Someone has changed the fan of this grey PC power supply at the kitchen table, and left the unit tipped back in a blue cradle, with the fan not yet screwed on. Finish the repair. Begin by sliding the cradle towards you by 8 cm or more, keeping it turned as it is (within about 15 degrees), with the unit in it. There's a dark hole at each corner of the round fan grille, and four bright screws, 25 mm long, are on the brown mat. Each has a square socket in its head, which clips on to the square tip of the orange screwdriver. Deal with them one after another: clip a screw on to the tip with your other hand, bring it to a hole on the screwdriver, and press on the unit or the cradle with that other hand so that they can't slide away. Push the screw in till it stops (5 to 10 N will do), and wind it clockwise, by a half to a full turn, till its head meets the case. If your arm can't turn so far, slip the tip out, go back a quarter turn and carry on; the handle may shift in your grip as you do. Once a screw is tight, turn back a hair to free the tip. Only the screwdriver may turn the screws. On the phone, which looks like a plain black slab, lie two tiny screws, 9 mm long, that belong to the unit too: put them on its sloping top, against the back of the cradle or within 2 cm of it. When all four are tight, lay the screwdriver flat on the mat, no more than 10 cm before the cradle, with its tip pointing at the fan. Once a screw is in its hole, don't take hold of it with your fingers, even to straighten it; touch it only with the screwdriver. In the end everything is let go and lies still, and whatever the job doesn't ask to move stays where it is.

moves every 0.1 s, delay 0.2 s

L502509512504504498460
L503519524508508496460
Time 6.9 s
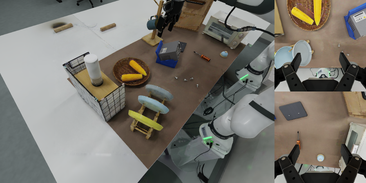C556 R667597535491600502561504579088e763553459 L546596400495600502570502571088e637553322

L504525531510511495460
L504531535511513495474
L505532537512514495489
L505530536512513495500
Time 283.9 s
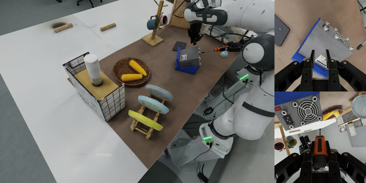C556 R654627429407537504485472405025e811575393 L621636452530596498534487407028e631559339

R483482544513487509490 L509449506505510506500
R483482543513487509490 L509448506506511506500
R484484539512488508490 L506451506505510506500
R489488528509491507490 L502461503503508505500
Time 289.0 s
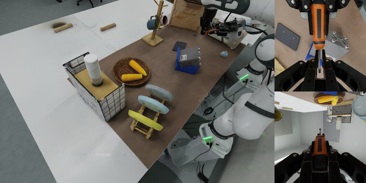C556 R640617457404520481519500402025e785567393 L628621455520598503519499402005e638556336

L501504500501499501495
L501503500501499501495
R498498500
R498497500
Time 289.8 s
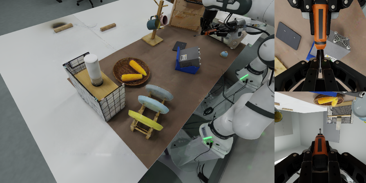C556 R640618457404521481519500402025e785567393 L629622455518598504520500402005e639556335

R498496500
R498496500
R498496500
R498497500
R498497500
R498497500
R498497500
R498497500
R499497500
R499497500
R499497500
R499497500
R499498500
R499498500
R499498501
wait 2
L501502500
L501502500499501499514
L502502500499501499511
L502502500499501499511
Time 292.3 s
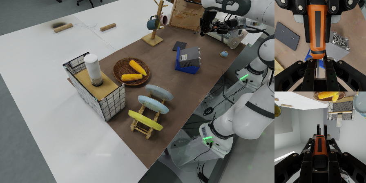C556 R638613458403518481519500402025e784567393 L629623455519598503520499402016e639556335

R506514500500500497490 L499494502
R505511499 L499495502
R503507498 L499496501
R500502496 L500500500
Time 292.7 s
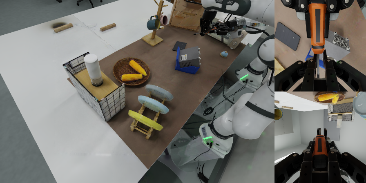C556 R640617459404520482518499402025e784567393 L629622455519598504520500402016e639556335

R499498495 L501504499
R498497496 L501505499
R498497498 L501505499
R498496500 L501504499500501500484
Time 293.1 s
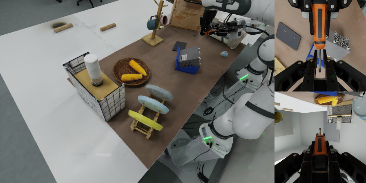C556 R640618457404521481519499402025e784567393 L629622456519598504520500402016e639556335

R498496501 L501503499500501500484
R499497501 L501503499500501501486
R499497500 L501502500500501501495
R499497500 L501502500500501501495
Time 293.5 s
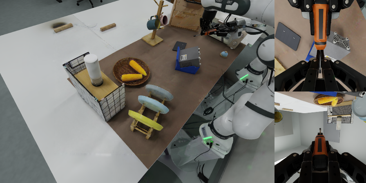C556 R640618457404521481519500402025e785567393 L629622455519598504520500402005e639556335

R499497500 L501502500500501501495
R499497500 L501502500
R499497500 L501502500
R499497500 L501502500
R499497500 L501502500
R499497500 L501502500
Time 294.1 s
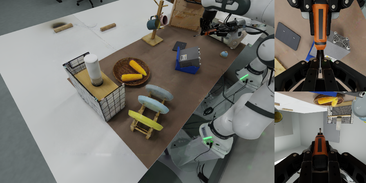C556 R640618457404521481519500402025e785567393 L629622455519598504520500402005e639556335

R499497500 L501502500
R499497500 L501502500
R499497500 L501502500
R499497500 L501502500
R499497500 L501502500
R499497500 L501502500
R499497500 L501502500
R499497500 L501502499
R499497500 L501502499
R499497500 L501502499
R499497500
R499497500
R499497500500500501536
R499497500500500501536
R499498500500500501536 L501502499
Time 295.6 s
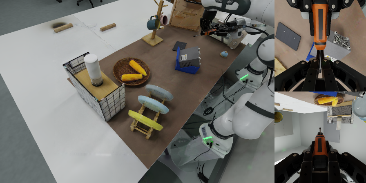C556 R640617458404521481519500402030e785567393 L629623455519598503519500402005e639556335

R502505501500500499525 L498499500
R506516502500500498513 L494493502
R507518503 L492491502
R506517502 L493491501
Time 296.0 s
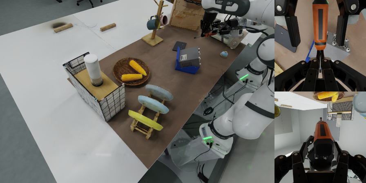C556 R638613457404518481519500402061e785567393 L631625455519598502518499402005e639556335

R504513500 L494492501
R502508498 L497494500
R500503498 L499496499
L501498498
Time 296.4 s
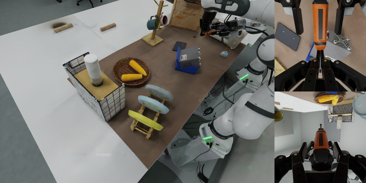C556 R640617458404521481519499402061e785567393 L629623456518598504519501402005e639556335

L502499498
L502500497
R506498502 L502500497
R513496504 L502500497
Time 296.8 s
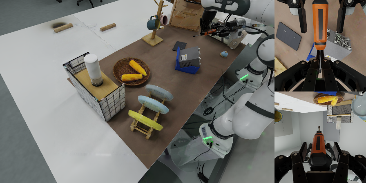C556 R640617457404521481519499402061e785567393 L628623456518598504519501402005e639556335

R528493506 L501500498
R541490508
R541490505
R544489503
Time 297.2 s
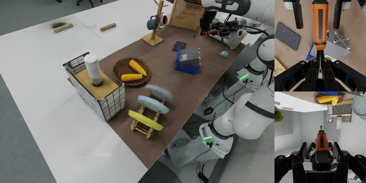C556 R644616460404520481519500402061e787568392 L629623455518598504519500402005e639556335

R546489501e545522487
R542490500e542521489
R537491499
R525502509499497497500
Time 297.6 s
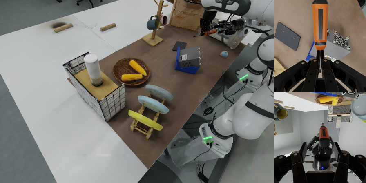C556 R655614463404520482519502402061e795571390 L629623455518598503519500402005e639556335

R515512522500494495500
R508519534501492493500
R503516532501494495500e471467533
R497518537501494495500e466459546
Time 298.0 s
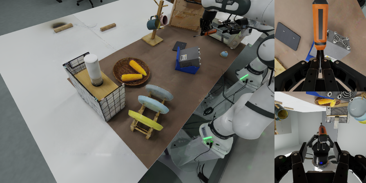C556 R662616465405523478523503403061e797571391 L629623455519598503519500402005e639556335

R493519538502492494500
R491520538503491494500
R490520541504490493500 L511506491500502501495
R489521540504490493500 L521511482500505502495
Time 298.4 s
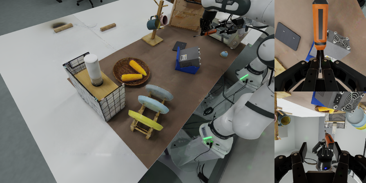C556 R663622475408529474529505404061e788563400 L629623455519598504519500402005e640556335

R488521538504489492500 L529517474500508504495
R487521535505489492464 L533520468501509506495
R486522532506490491464 L533522467502509508495
R485522530507490490467 L530523466503509509495
